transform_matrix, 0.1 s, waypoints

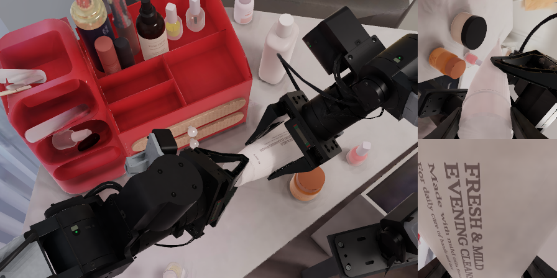R 150 -105 180, -15 76 -64, -94 -31 -15, 55. L 130 -52 208, 34 -76 -55, 45 -38 81, 38. Camera -39 24 829, 34 -8 -94, -23 -97 0
right matrix: 0.308 -0.939 -0.150 0.150 -0.578 -0.310 0.755 -0.105 -0.756 -0.146 -0.638 0.180; gripper: 0.055
left matrix: 0.825 0.452 0.339 0.130 0.523 -0.383 -0.761 -0.052 -0.214 0.805 -0.553 0.208; gripper: 0.038

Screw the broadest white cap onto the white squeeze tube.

right matrix: 0.305 -0.939 -0.162 0.149 -0.559 -0.314 0.767 -0.102 -0.771 -0.143 -0.620 0.182; gripper: 0.014
left matrix: 0.932 -0.106 0.346 0.129 0.213 -0.613 -0.761 -0.059 0.293 0.783 -0.549 0.205; gripper: 0.000
